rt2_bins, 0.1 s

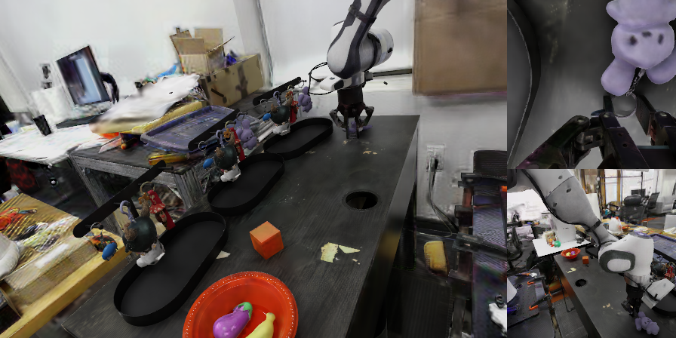R 512 -383 12, 0 0 -100, -99 -11 0, 29. Camera 243 539 449, 54 -70 -46, -84 -50 -22

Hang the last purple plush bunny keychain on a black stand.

0 128 128 129 128 128 128 255
